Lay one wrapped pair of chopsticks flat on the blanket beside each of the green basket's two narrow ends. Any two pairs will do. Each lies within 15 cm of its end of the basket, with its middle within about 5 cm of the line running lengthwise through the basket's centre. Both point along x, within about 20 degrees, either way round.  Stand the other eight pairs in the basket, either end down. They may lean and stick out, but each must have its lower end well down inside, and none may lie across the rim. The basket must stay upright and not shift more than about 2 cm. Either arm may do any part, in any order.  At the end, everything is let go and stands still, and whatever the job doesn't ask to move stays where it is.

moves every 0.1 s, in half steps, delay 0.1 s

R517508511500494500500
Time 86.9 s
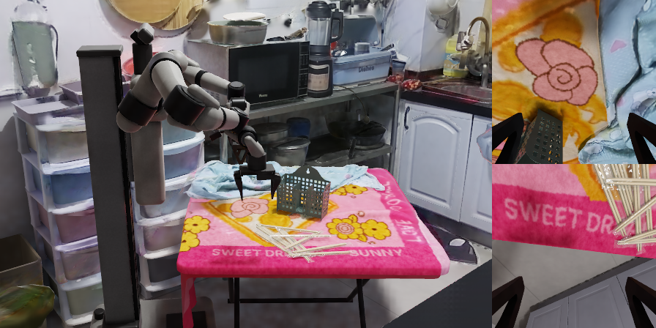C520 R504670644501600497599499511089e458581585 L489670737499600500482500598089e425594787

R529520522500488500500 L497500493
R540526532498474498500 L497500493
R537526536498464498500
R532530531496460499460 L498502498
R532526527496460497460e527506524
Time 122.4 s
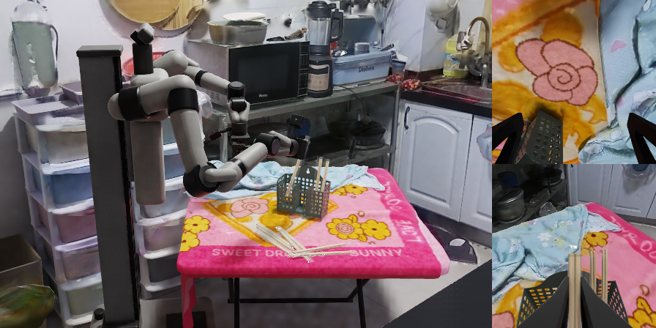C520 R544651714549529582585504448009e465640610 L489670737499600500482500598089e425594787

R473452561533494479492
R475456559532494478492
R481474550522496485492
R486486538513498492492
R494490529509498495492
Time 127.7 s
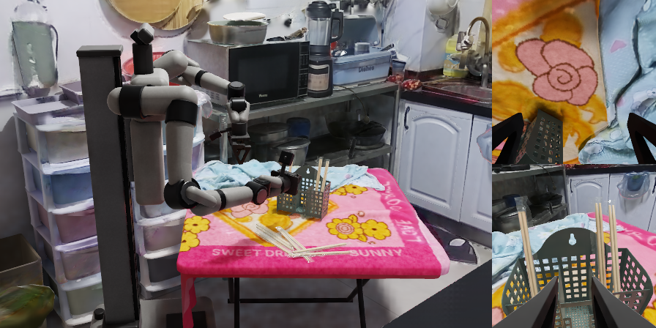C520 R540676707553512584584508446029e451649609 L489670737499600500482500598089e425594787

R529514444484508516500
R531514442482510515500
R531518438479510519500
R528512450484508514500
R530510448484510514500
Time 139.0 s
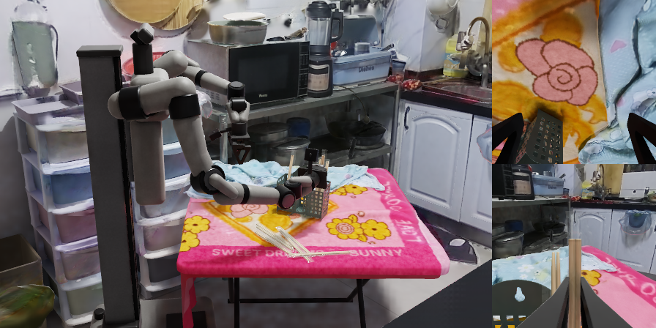C520 R562670716546490588589500454009e467648632 L489670737499600500482500598089e425594787

R500510498
R501510496
R501512496
R500510498
R500506498502500500522
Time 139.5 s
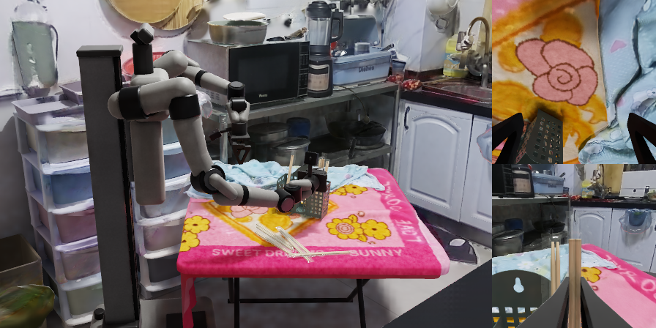C520 R562673716546490588589500454009e467648634 L489670737499600500482500598089e425594787

R500502498502500500522
R502500498500500500518
hold
hold
hold
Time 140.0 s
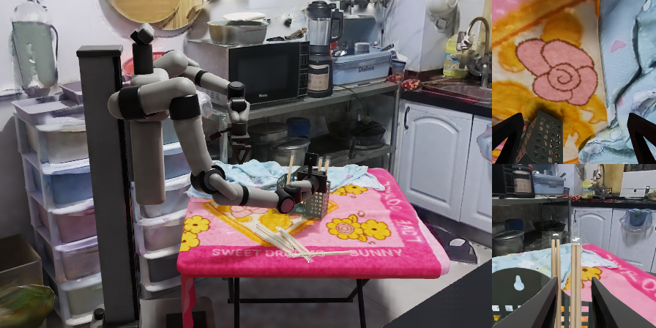C520 R562673716546490588589500454029e467649633 L489670737499600500482500598089e425594787

hold
R485502478
R468504455498500500500
R452516440484496500500
R444532441471492502500
R460522458478494501500
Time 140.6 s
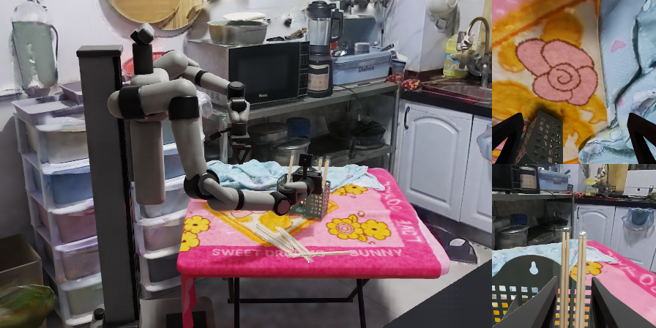C520 R555673709543495590590496457029e463649623 L489670737499600500482500598089e425594787

R467516461474492500500
R459518466468488499500
R451520460462486496500
R460518456460488494500
R457518461460488496500
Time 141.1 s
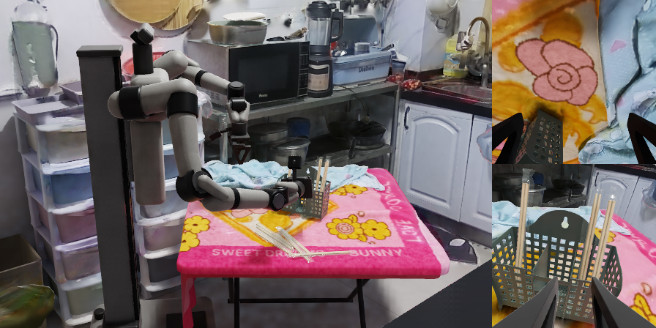C520 R544679700534519592594486469029e460641606 L489670737499600500482500598089e425594787

R457518463460488496500
R461518464460488496500
R463516464460486496500
R465514466462486494493
R464514470462486494493
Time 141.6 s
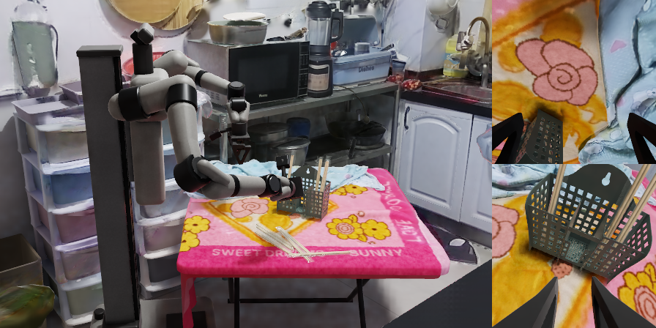C520 R534684692524548584596476486028e461628595 L489670737499600500482500598089e425594787

R464516472462486496495
R464514472462486496500
R470512473462486496500
R469512475462486496500
R471510478462486496500
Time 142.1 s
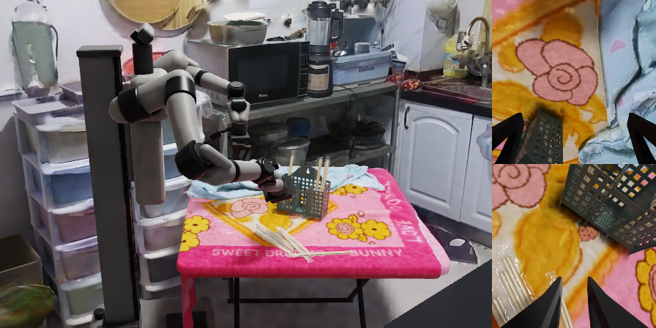C520 R524689685516573566596472507022e463618591 L489670737499600500482500598089e425594787

R471510478462486496500
R475508478462486494500
R476506482464486495500
R478506487464484497500
R479506489464484497500
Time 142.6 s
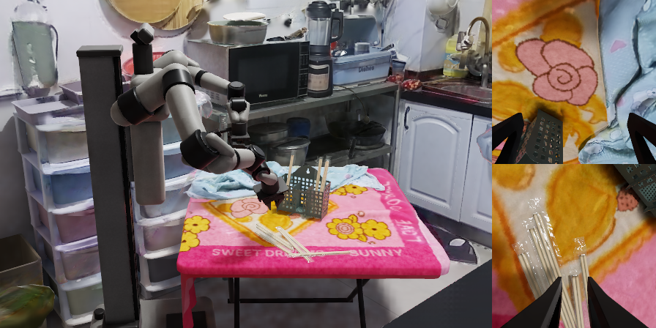C520 R517693679512591539593476527022e466611592 L489670737499600500482500598089e425594787

R483504491464486495500
R483504489464486495500
R485504490464484497500
R490504488464486495500
R491504491464486495500
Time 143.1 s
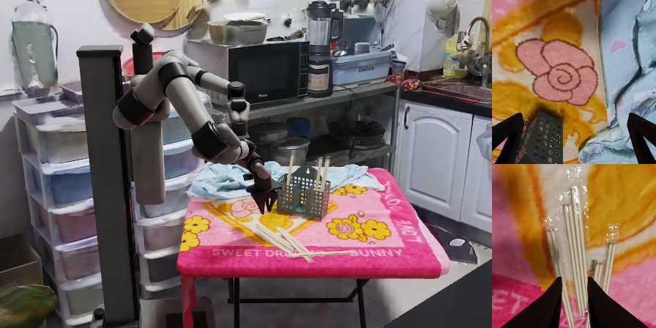C520 R511696675510599510588487545022e473607599 L489670737499600500482500598089e425594787

R489504492464484495500
R493504493470488496500
R495502495478492497500
R495502493484494498500
R497506495490496499500
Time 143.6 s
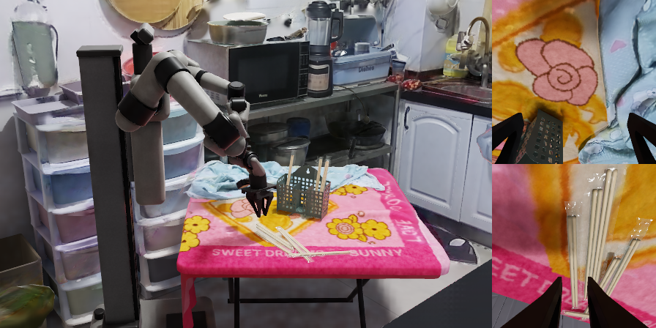C520 R508698672512598485583498556022e479605609 L489670737499600500482500598089e425594787

R502508500
R502510498
R498512498
R498512498
R496510499
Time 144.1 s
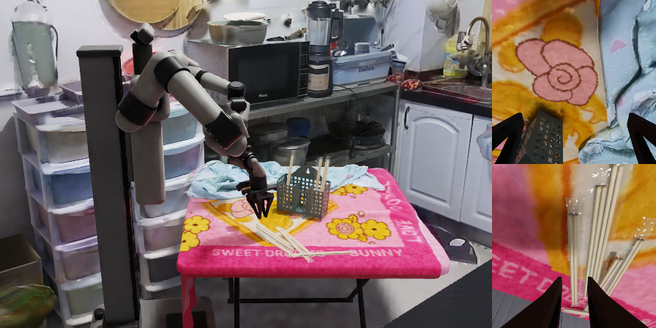C520 R509699672513598482583500556022e480605611 L489670737499600500482500598089e425594787

R496506501
hold
hold
R496526499502498498500
R496546499
R490552499
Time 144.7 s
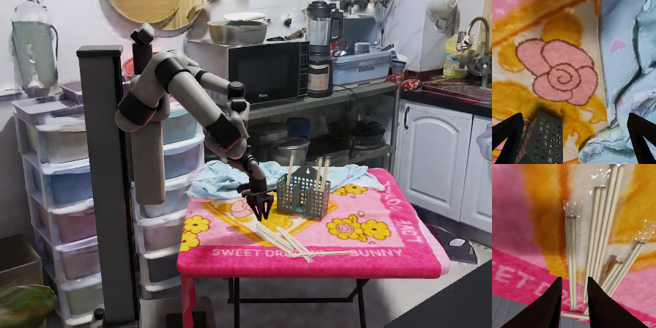C520 R509702672514598483583498556022e480607611 L489670737499600500482500598089e425594787

R491530505
R497522508
R503522505
R502524502502498498500
R501518504
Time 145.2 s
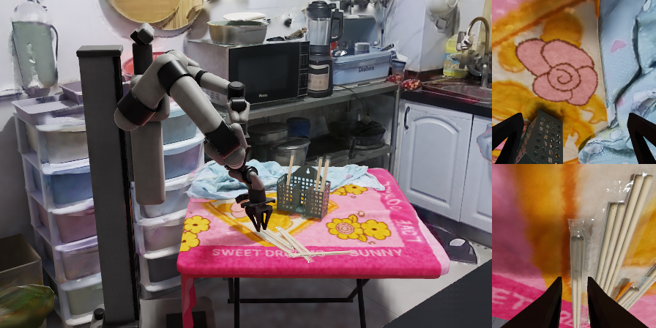C520 R508711671513598482582499557022e480612613 L489670737499600500482500598089e425594787

R501514506
R501512504
R501510506
R503510505
R503508505
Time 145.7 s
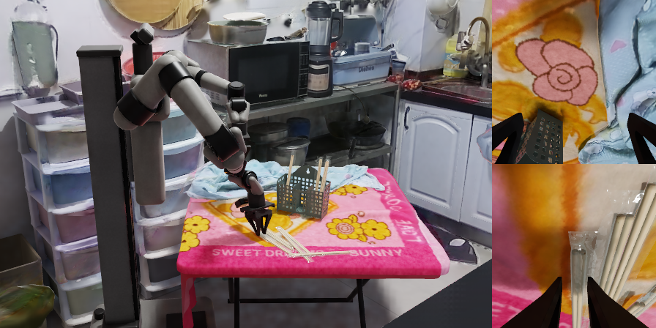C520 R508714671514598483582499557022e479614614 L489670737499600500482500598089e425594787

R503506505
R501502504
R503500505500500500479
R501500504500500500479
R500496502502500498490
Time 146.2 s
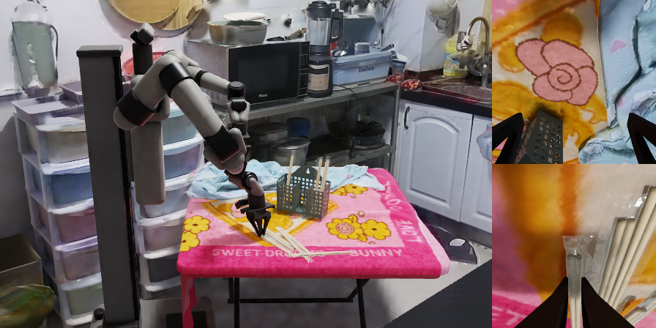C520 R508715671514598483582499557010e479615614 L489670737499600500482500598089e425594787

R500496500502500500492
R500498502500500500492
R500498500500500500492
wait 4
R501472510502502500492
R503444521506502501492
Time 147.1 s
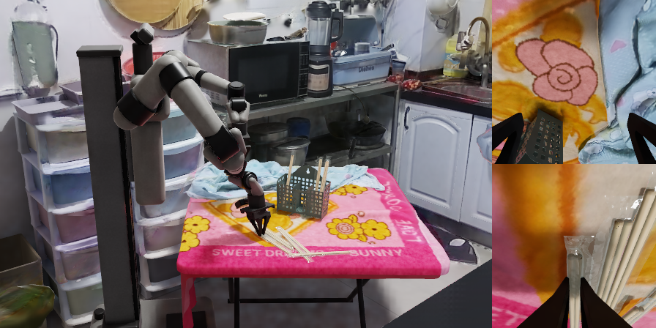C520 R507715672514598484582498557009e479614614 L489670737499600500482500598089e425594787

R516414539516508504492
R529402549523516505492
R534398556529518506492
R526406558531518509492
R526410558531520509492
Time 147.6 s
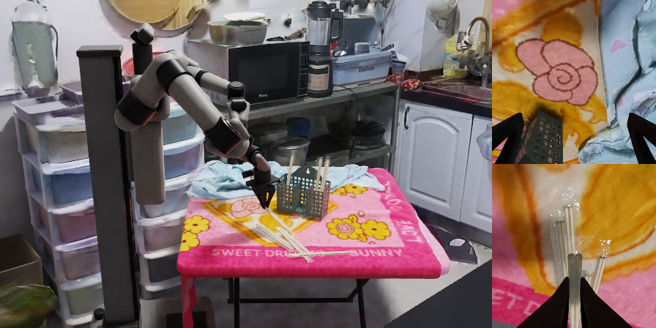C520 R512693685509600502587491548009e480608610 L489670737499600500482500598089e425594787

R525412560533520509492
R527416561535518511492
R524426556533518511492
R526430554533520511492
R524430558535520511492e499542510
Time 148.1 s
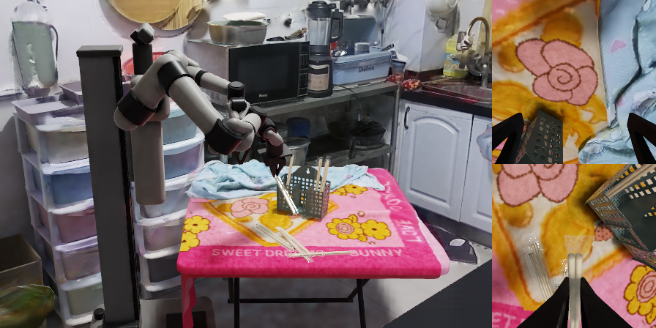C520 R520670700504595530595487529009e481609609 L489670737499600500482500598089e425594787

R526432558535518509492e498548514
R520438556535518511492
R519444551534518513492
R525444550537518511492
R523450548537518510492
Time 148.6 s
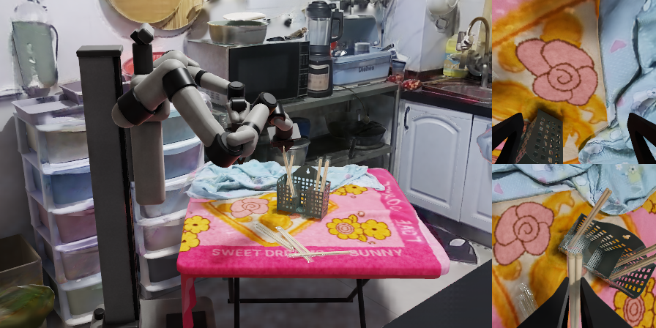C520 R528653713504582557599488509009e480620613 L489670737499600500482500598089e425594787

R522454546535520511492
R520460543535520511492
R522462542537518511492
R519472537537518511492
R517478535533516511492
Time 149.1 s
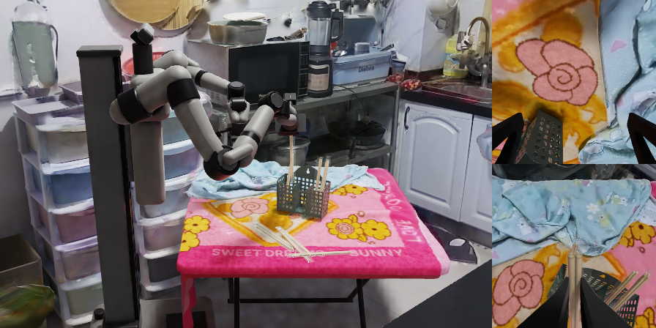C520 R535641723510562578599496490009e478633622 L489670737499600500482500598089e425594787

R510488526521510507492
R509494524516508504492
R509496522512508502492
R507502521510506503492
R506502517508504503492
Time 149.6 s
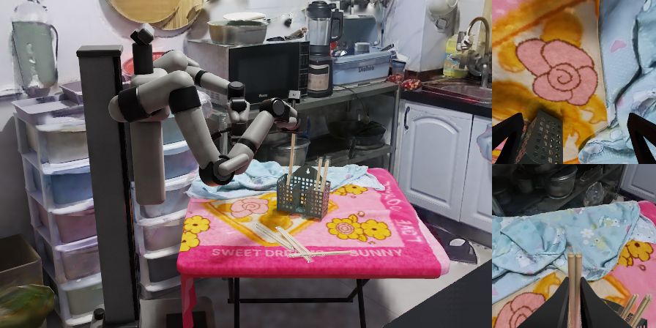C520 R537639729515549586598503481009e474641629 L489670737499600500482500598089e425594787

R506500515508504501492
R504500513506504501492
R506502511506504503492
R506500511506504503492
R507502509506504501492
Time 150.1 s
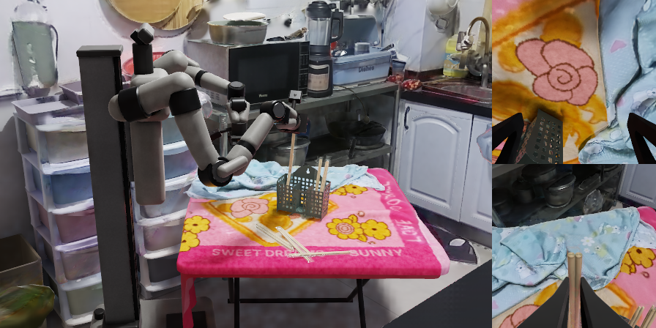C520 R538638733516545588598506479009e473643633 L489670737499600500482500598089e425594787

R505500505
R504502501
hold
R504502499
hold
hold
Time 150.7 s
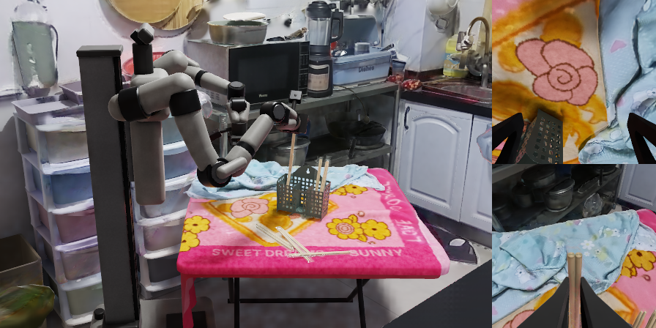C520 R538638734517543589597506478009e472644634 L489670737499600500482500598089e425594787

hold
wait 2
R500530498
R499560494
R499560492
R495566491
